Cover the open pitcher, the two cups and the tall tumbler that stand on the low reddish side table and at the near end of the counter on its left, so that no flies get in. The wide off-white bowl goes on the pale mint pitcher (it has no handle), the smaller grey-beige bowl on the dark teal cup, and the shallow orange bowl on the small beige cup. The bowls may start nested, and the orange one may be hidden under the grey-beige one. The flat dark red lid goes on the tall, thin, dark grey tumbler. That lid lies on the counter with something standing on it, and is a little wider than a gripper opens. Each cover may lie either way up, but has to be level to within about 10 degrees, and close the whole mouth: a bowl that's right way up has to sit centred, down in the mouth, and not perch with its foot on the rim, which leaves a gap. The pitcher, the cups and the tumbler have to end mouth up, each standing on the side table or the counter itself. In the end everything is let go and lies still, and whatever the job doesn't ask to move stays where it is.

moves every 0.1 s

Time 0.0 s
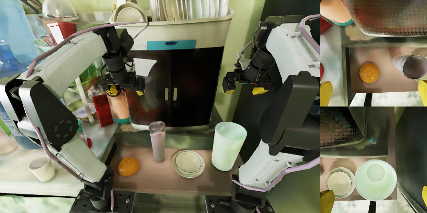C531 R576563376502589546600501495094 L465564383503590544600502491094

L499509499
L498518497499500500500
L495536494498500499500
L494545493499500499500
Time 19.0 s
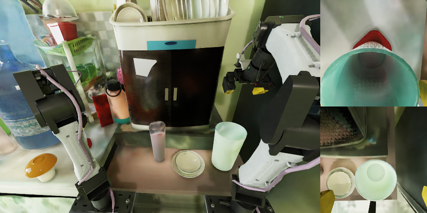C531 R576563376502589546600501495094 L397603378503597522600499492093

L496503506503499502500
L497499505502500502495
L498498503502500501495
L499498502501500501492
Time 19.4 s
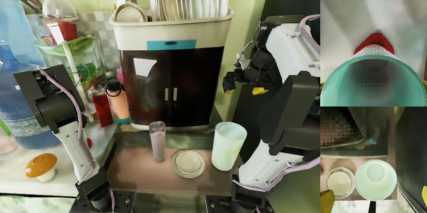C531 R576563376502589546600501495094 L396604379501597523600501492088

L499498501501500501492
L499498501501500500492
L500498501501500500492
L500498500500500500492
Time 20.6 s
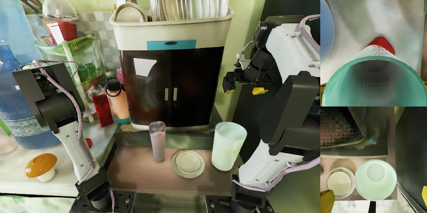C531 R576563376502589546600501495094 L395594381499597526600503492081

L503499496498500498500
L502500498
L500499500
hold
hold
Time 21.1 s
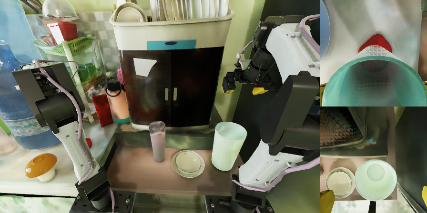C531 R576563376502589546600501495094 L396594380501597524600501492081

hold
L499498501
L499498501
hold
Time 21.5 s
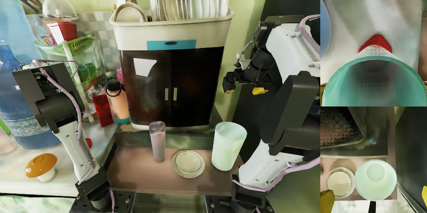C531 R576563376502589546600501495094 L396594380500597524600501492081

hold
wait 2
L511501499500498499500
L522501497500496499500
L545503493500494499500
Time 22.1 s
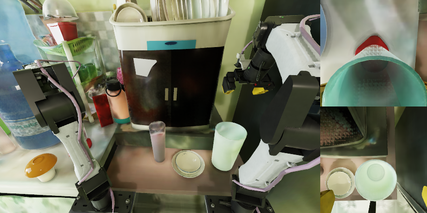C531 R576563376502589546600501495094 L400595380502597524600500493081

L563502488500492499500
L573500485501493501500
L572501485501493502500
L559507486500494502500
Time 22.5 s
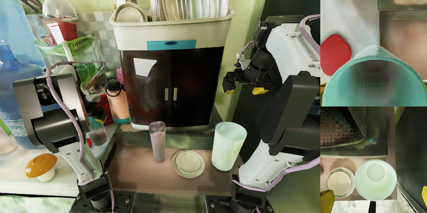C531 R576563376502589546600501495094 L426595377504597524600498492081

L545510488500494502500
L531514491500492503500
L524515492500491504500
L528522493502492504500
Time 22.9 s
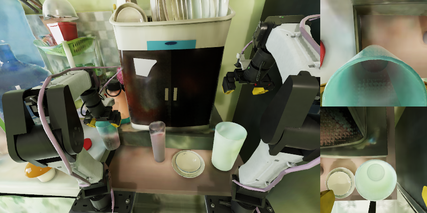C531 R576563376502589546600501495094 L440599373504597523600497493081

L532529493503493503500
L530530495504494503500
L524527499505493503500
L522529503506494503500
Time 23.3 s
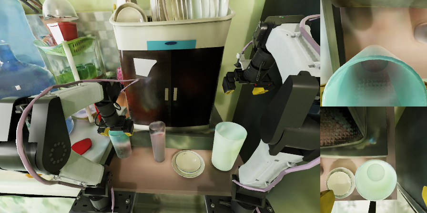C531 R576563376502589546600501495094 L453608370505598521600497492081

L525535503507495503500
L519538502506497503500
L511537503506498503500
L501532506506497503500
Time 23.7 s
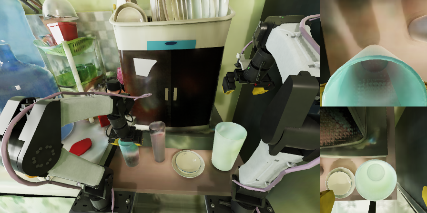C531 R576563376502589546600501495094 L461620367505598521599497490081

L496529507505497504500
L495526506504497504500
L494524504504498504500
L494517504503498504500
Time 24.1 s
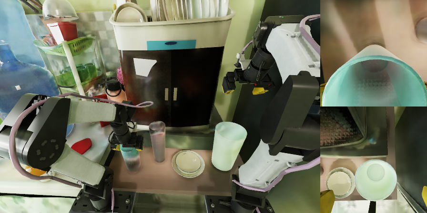C531 R576563376502589546600501495094 L461628367504598521600498492081

L494510503503498504500
L495505504504499504500
L494504502503499504500
L493504501503499504500
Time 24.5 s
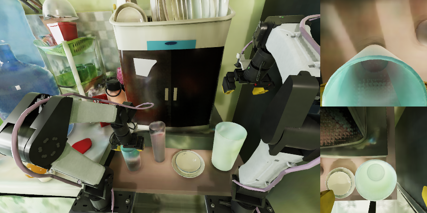C531 R576563376502589546600501495094 L461629368504597523600498492081

L493504500502499504500
L494503499502499503500
L496501500
L498500501
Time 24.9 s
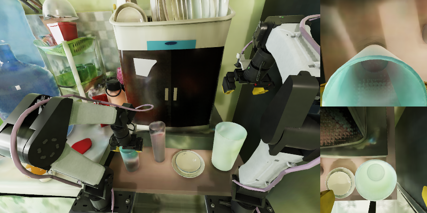C531 R576563376502589546600501495094 L460630368501597524600501493081

hold
hold
hold
hold
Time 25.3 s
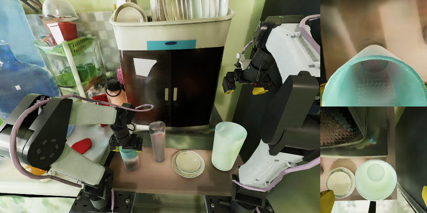C531 R576563376502589546600501495094 L459630368500597525600501493081

hold
L500500499499500500514
L500500499499500500514
L500500499499500500509
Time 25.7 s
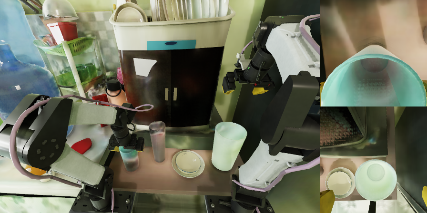C531 R576563376502589546600501495094 L459630368500597525600501493093

hold
hold
hold
hold
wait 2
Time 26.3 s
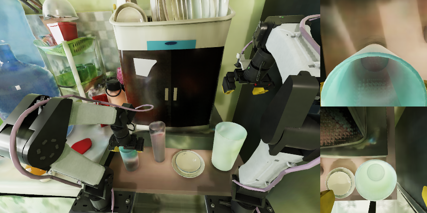C531 R576563376502589546600501495094 L459630368500597524600502493093

hold
hold
hold
L500490495498500500500
L498480490496501501500
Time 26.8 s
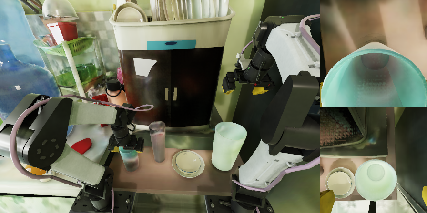C531 R576563376502589546600501495094 L459629367500598522600502493093

L496460489497507501500
L494445489498512501500
L478447499501519500500
L463458507502524500500
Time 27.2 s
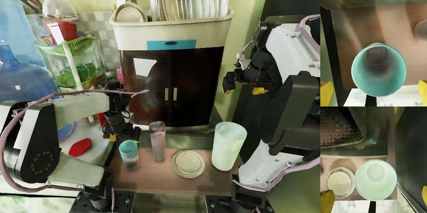C531 R576563376502589546600501495094 L455613369502597526599502486093

L456479506500524501500
L464489506499526501500
L463494509499528501500
L455494515500529501500
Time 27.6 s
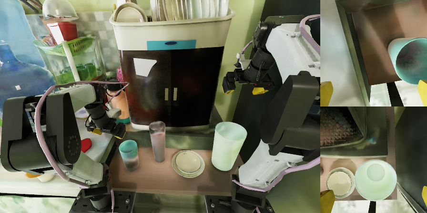C531 R576563376502589546600501495094 L439609372504597523596503472093

L451494518502526500500
L454495518502525500500
L464497515502524499500
L470499513503522499500
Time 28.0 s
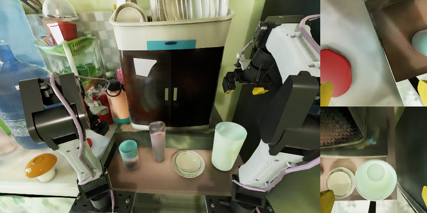C531 R576563376502589546600501495094 L423608377506598521591503459093

L469507514503523499500
L464513515502524498500
L466517515502521498500
L471517514503518498500
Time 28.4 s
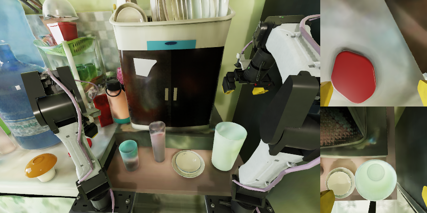C531 R576563376502589546600501495094 L410613381510598518583501445093

L474522514504516498500
L472527516505515498500
L479530513504511498500
L489528509504507498500
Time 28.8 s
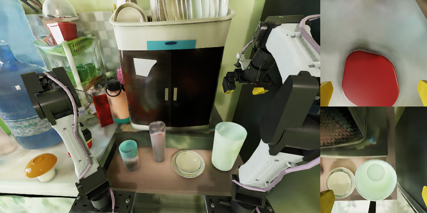C531 R576563376502589546600501495094 L401623384514598515576499435093

L498515507505505499500
L502508504504503499500
L504506501503502497500
L505504500502502497500
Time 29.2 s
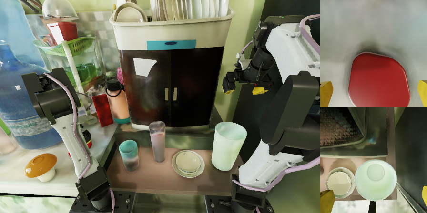C531 R576563376502589546600501495094 L400625385512598518575503434093

L506504499502502496500
L506504499501502496500
L505504498501502497500
L503503499
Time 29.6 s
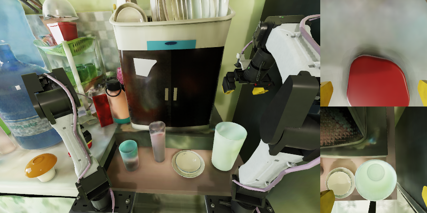C531 R576563376502589546600501495094 L401625385515597519574502433093

L502502499
hold
hold
hold
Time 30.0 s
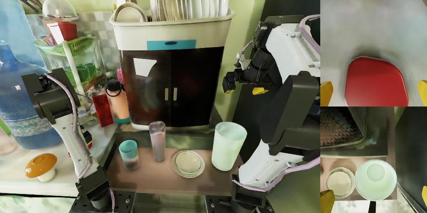C531 R576563376502589546600501495094 L401626385516597519574501432093

L499510498499501500500
L498521497499503500500
L498527497
L499527499
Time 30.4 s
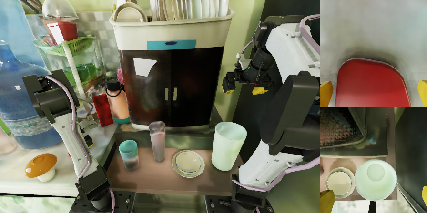C531 R576563376502589546600501495094 L402632384518597517572499431093

L497515502
L497506504502500502500
L497501504502500502500
L498501502
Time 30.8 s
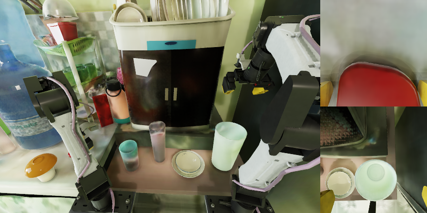C531 R576563376502589546600501495094 L401635384517597518572500431093

hold
hold
L500500499500500500494
L500500499500500500494
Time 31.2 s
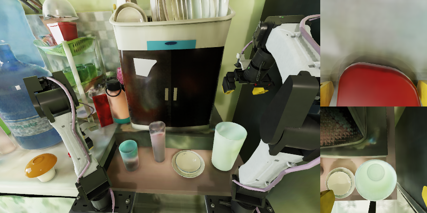C531 R576563376502589546600501495094 L401635384517597518572501431090

L500500500500500500488
L500500500500500500488
L500500500500500500488
L500500500500500500488
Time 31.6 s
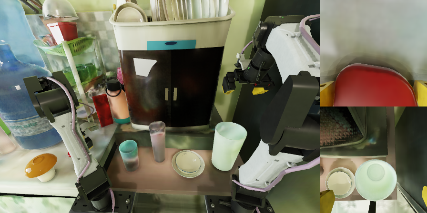C531 R576563376502589546600501495094 L401635384517597518572501431084

L500500500500500500494
L500500500500500500494
L501489499500500500494
L501478499500500500504
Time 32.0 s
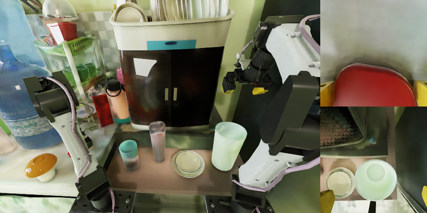C531 R576563376502589546600501495094 L401635384517597518572500431084

L501469499
L499461501
L497465503
L498474502
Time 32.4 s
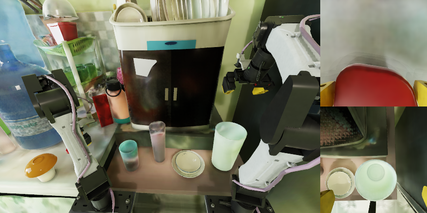C531 R576563376502589546600501495094 L401629384517597517572500431084

L500484500
L500487500
L498487502
L498487502502500502500
